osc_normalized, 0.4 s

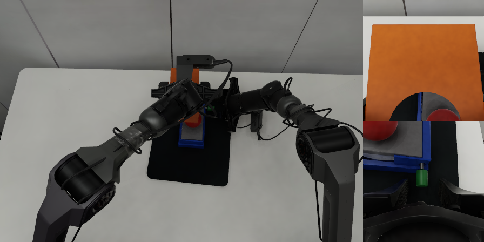R 481 -92 32, 25 61 -75, 96 -7 26, 43. L 451 8 185, 57 0 -82, 0 -100 0, 77. Camera -11 13 952, 44 0 -90, 1 -100 0

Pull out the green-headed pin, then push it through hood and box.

[0.000, -0.001, -0.004, 0.000, 0.000, 0.000, 0.11, 0.000, 0.000, 0.000, 0.000, 0.000, 0.000, -0.25]
